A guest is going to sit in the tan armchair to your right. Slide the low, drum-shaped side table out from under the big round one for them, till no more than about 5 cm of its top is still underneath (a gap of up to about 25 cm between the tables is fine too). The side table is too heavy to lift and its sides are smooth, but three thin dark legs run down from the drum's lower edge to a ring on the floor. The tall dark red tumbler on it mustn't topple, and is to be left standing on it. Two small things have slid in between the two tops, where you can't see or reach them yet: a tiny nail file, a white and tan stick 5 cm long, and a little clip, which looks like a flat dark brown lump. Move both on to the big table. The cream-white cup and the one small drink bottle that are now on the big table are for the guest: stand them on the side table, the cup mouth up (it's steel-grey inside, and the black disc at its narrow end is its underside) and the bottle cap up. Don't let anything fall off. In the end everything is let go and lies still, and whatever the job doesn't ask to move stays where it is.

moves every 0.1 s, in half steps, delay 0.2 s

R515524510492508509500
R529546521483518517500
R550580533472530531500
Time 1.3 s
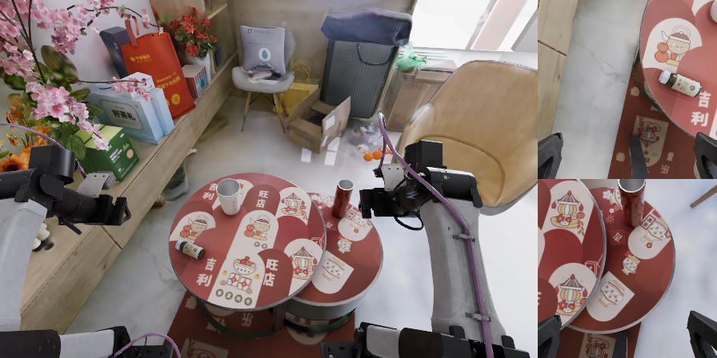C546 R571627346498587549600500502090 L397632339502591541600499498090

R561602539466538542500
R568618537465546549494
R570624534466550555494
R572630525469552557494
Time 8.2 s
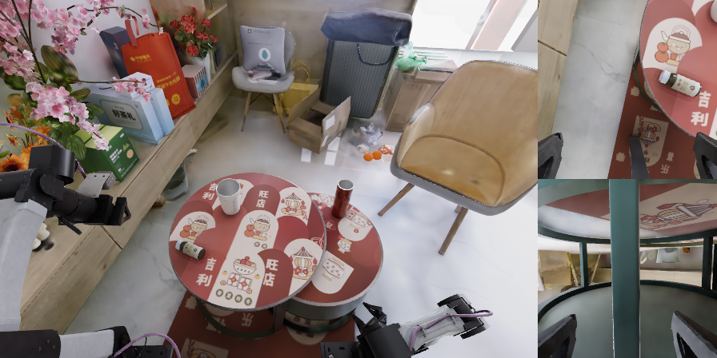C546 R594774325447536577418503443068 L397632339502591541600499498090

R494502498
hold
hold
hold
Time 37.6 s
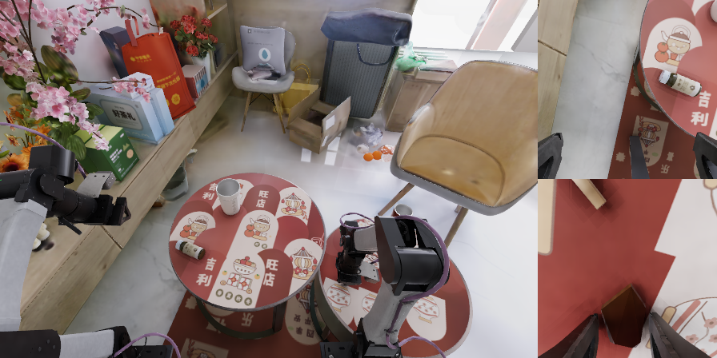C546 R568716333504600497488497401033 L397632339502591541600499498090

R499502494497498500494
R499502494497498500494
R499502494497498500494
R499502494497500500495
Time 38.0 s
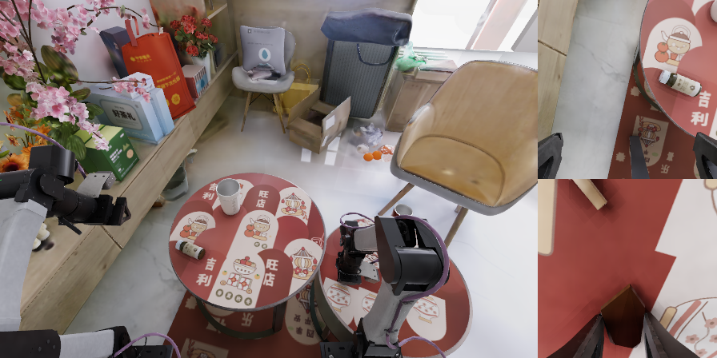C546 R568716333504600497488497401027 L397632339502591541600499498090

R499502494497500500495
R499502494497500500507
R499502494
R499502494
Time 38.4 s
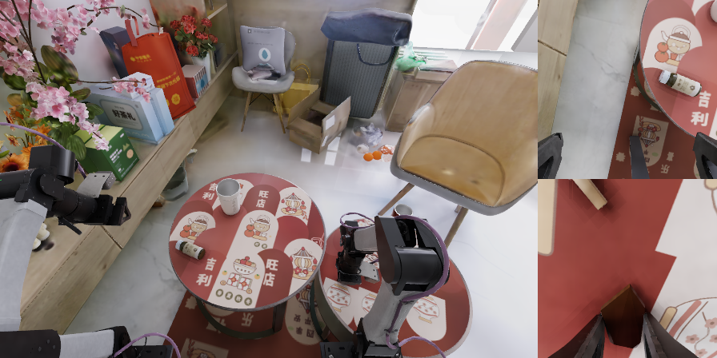C546 R568716333504600497488497401027 L397632339502591541600499498090

R499502494
R499502494
R499502494
R499502494
R499502494
R495474496497496500500
R493448499497494500500
R477414510496486499500
R462384528500476497500
R433376551504462498500
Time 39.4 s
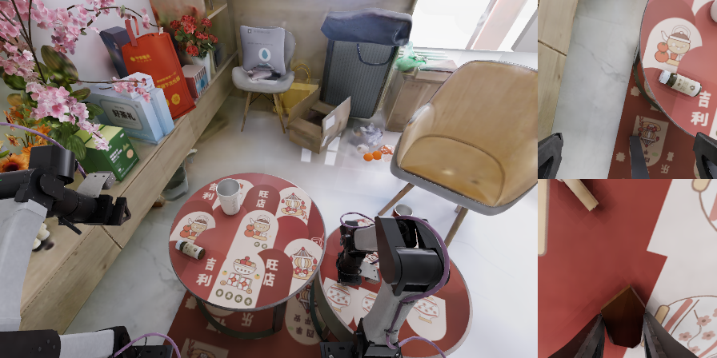C546 R568713332504600494488494401027 L397632339502591541600499498090

R413382553500452500500
R396406555499448502500
R387422557497446503500
R383456552495446503500
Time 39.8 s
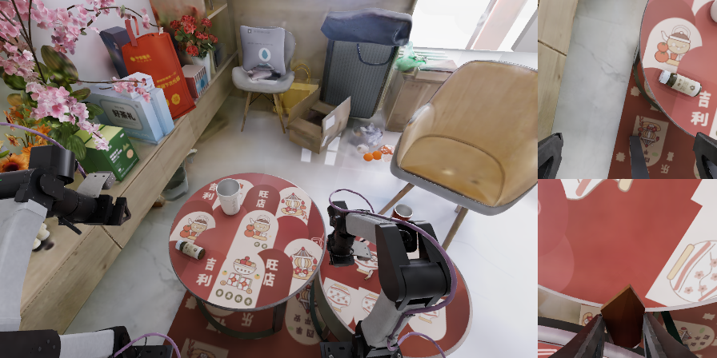C546 R555696345505600502509502400027 L397632339502591541600499498090

R386476549493448505500
R403498540492456507500
R418512534492462509500
R444522519491474508500
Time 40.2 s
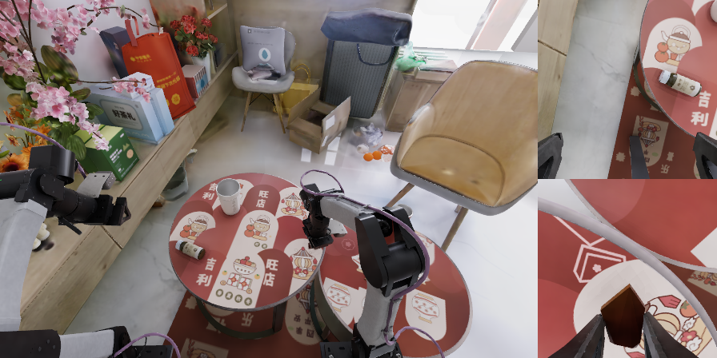C546 R537693356504600503534501406027 L397632339502591541600499498090

R460528511494480508500
R472524506497486507500
R475518508501490508500
R475506508504492508500
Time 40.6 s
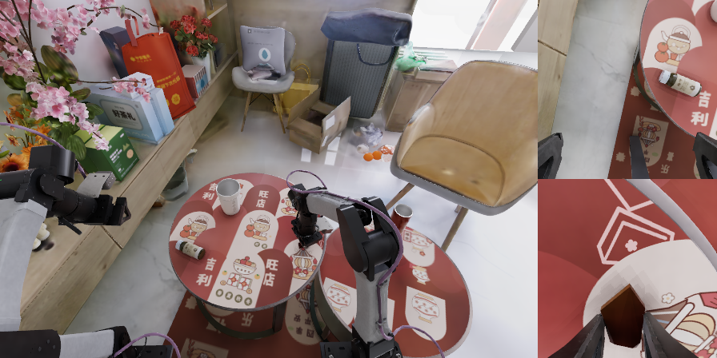C546 R533700358504600497542496409027 L397632339502591541600499498090

R477500507504492508500
R477500507504492508500
R477500507504492508500
R477500507504494508522
R477500507504494508522
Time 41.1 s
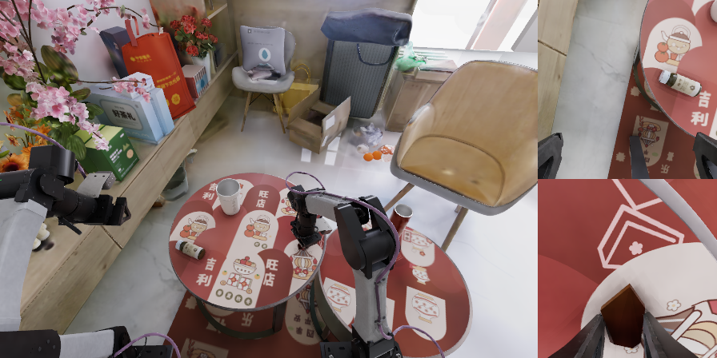C546 R533701358504600497543496410027 L397632339502591541600499498090

R477500507504494508514
R477500507504494508500
R478500505504494508500
R479500506503494505500
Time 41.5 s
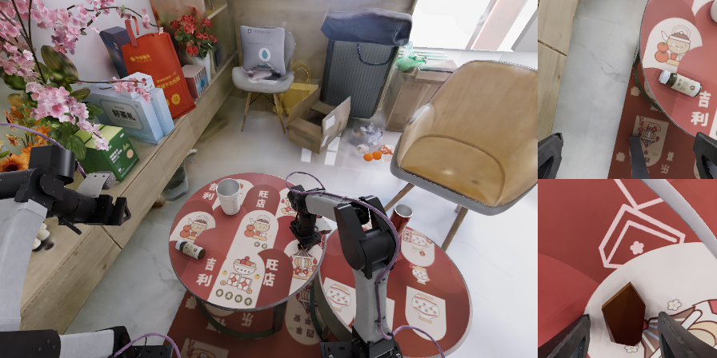C546 R533701358503600497543496410048 L397632339502591541600499498090

R479500506503494505500
R479500506503494505500
R485500503502496504500
R491500498
R493500497
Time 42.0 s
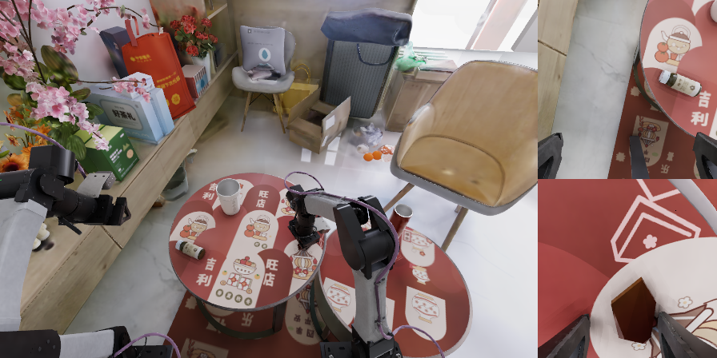C546 R531701360502600499545499411048 L397632339502591541600499498090

R493500497
R493500497
R494500498
R493476499500494500500
R494452501501490498500
R488428511508478496500
R489408520515470491500
R479396532524456486500
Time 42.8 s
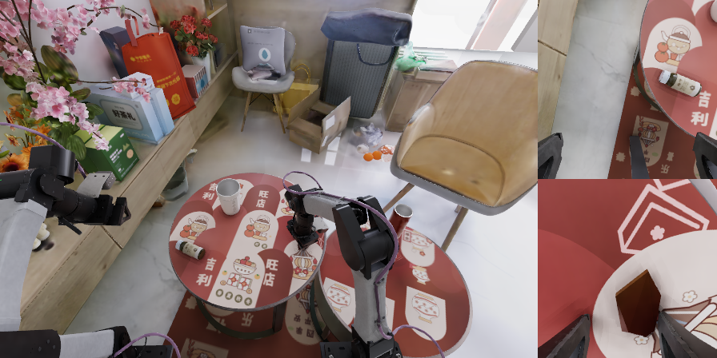C546 R529699360501600500549499413048 L397632339502591541600499498090

R470388543532444482500
R454384553539436483500
R444386560545432482500
R433388564548432485495
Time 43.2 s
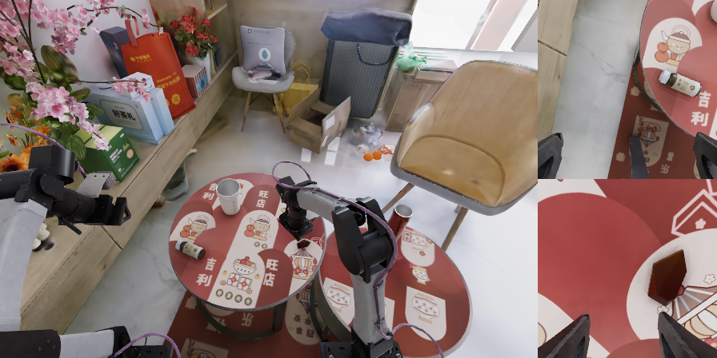C546 R521689366503599512569506428048 L397632339502591541600499498090

R419386571553432486495
R406382575557432490495
R396384578559432491500
R393394575560434489500
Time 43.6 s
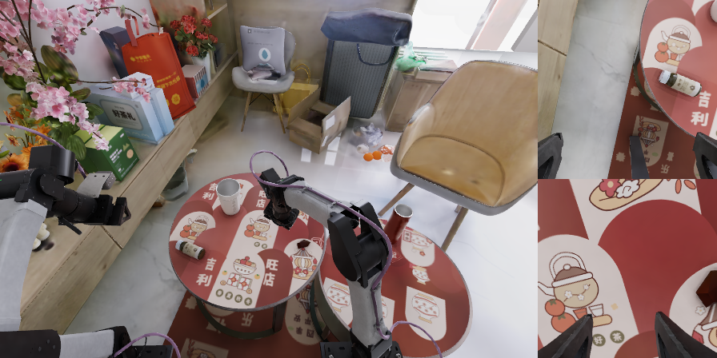C546 R507678373500595532590513459043 L397632339502591541600499498090

R390402576558436488500
R394418574557442487500
R400430573555446486500
R419440568551456487500
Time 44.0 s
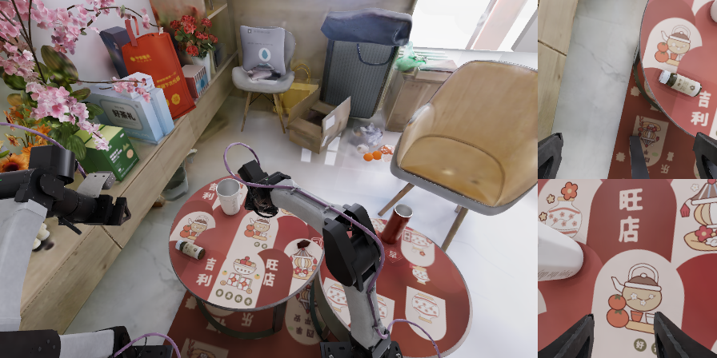C546 R488668381488585552599516497042 L397632339502591541600499498090

R433446567548462488500
R452452562542472490500
R463456558538480492500
R478454544530488498500
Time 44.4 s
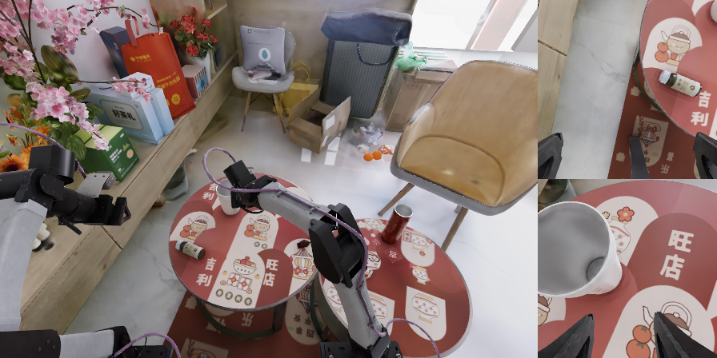C546 R476667387480576562597507522042 L397632339502591541600499498090

R486452533523494500500
R493450525517500504500
R496452520515502504500
R496454520513504506500
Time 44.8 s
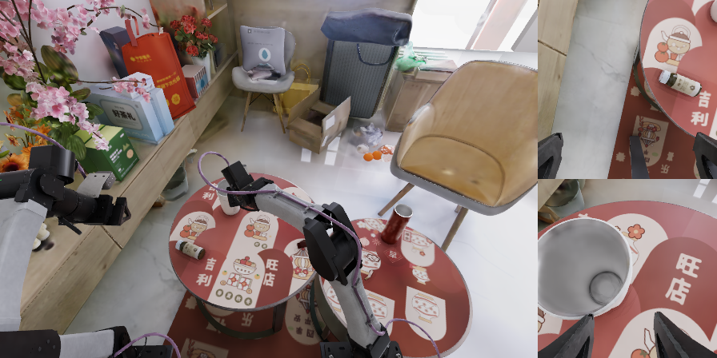C546 R474667390479573565596502529042 L397632339502591541600499498090

R495454519513504506500
R496460517513504506500
R498472512509502505500
R500484503
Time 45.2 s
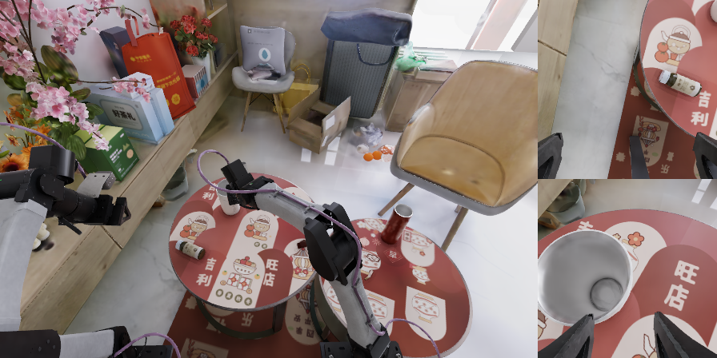C546 R473663393478570568596502528042 L397632339502591541600499498090

R503488500
R503490500
R503492497
R503492497
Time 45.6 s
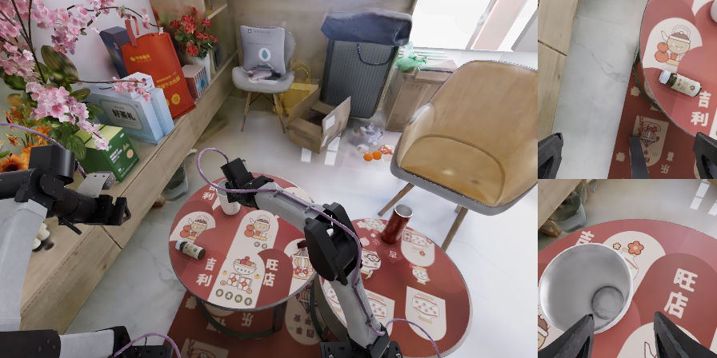C546 R473662393478568570596502528042 L397632339502591541600499498090

R503492497
R503492497
R503492497
R503494497
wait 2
R501506498
R500506500
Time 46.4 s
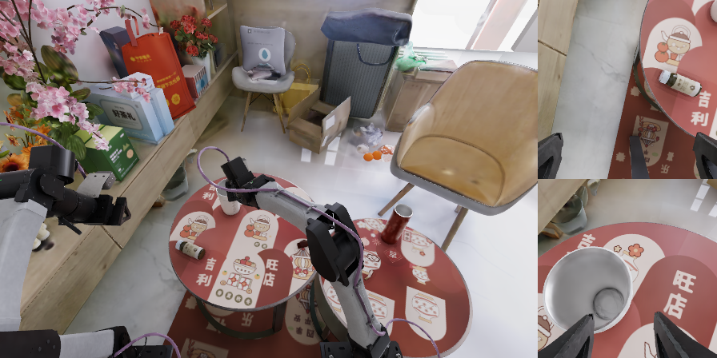C546 R473661393478567570596503528042 L397632339502591541600499498090

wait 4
R495516516
R490526531
R485538544
R482554555
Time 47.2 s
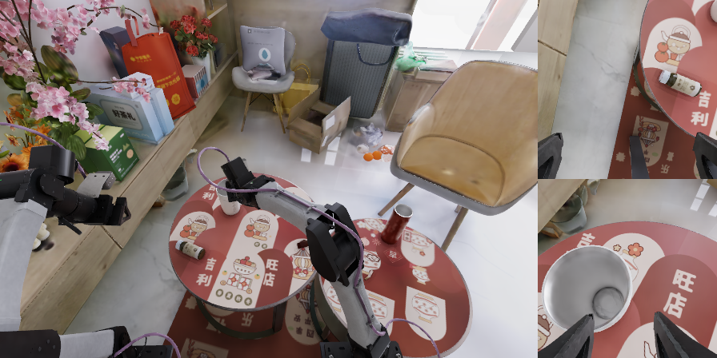C546 R473661393477567571596503528042 L397632339502591541600499498090

R486570556495500496495
R486572553495500496495
R486562546496498499494
R487554538496498499494
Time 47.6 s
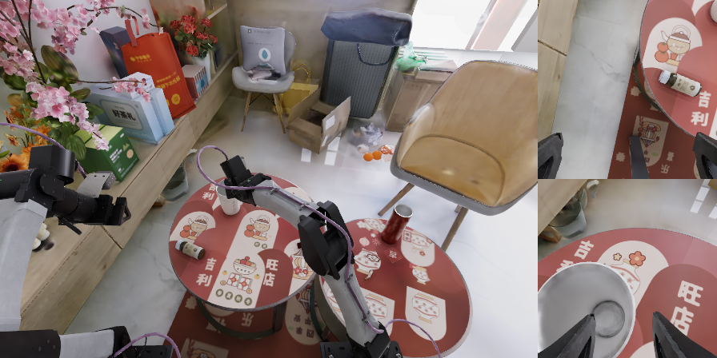C546 R470666401478567571596503527038 L397632339502591541600499498090

R491540527496498499494
R493532518497498500495
R498530509497498497494
R498530506497498497494
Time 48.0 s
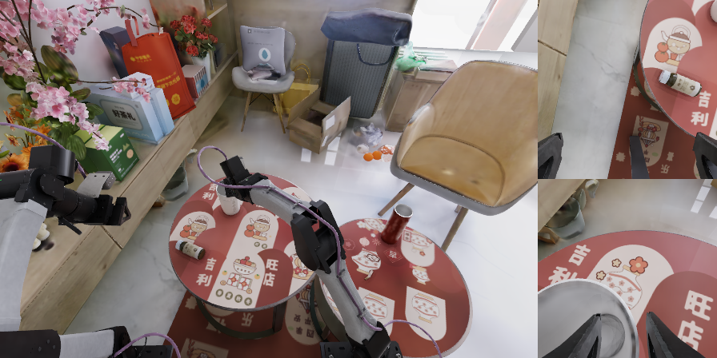C546 R469669405477567571596503528030 L397632339502591541600499498090

R498530506497498497494
R499530507496500499494
R499528507496500499494
R501522506496500499494
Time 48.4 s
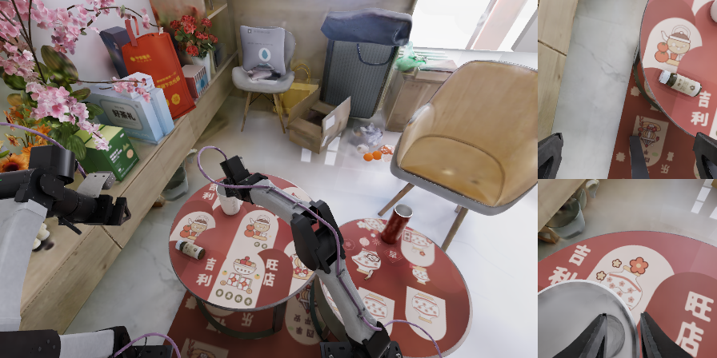C546 R469670405477567571596503528021 L397632339502591541600499498090

R502518501497500497494
R501518496495500496494
R501518496495500496495
R502516494495500496495
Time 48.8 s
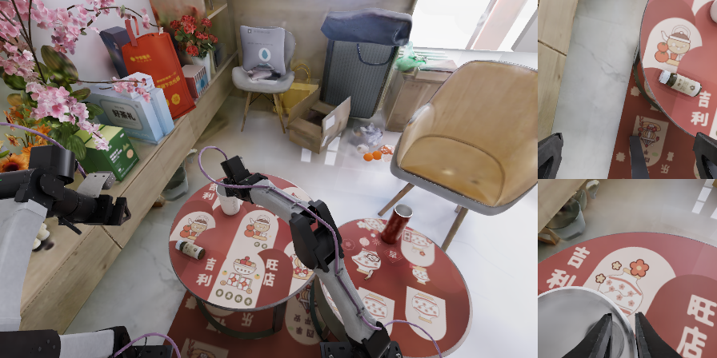C546 R469671407477566571596503528016 L397632339502591541600499498090

R502518494495500496495
R502518494495500496507
R502518494
R502516494
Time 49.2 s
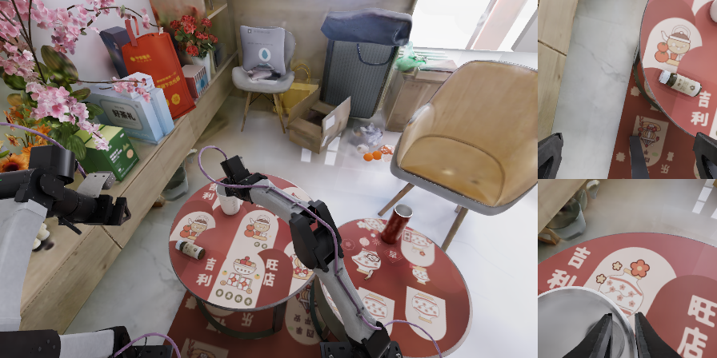C546 R468671407477566571596504528016 L397632339502591541600499498090

R502516494
R502516494
R502516494
R502516494
R502516494
R508490493497500497490
R513466493
R535436492497504497490
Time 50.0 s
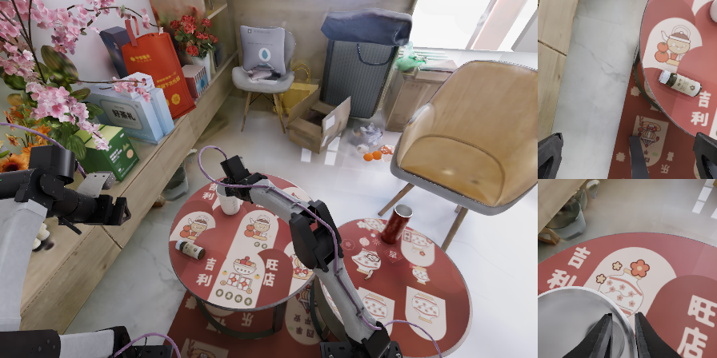C546 R468671407477567571596504528016 L397632339502591541600499498090

R558408493497508497490
R593380496501514498490
R625352498506520499490
R652326502512524502490
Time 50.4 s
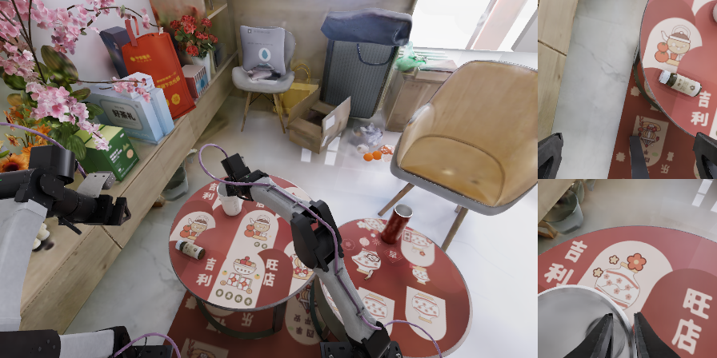C546 R472670405480572567596502527014 L397632339502591541600499498090

R659302507521528506490
R656292511530528511490
R653296508532528511490
R654312504534526509490
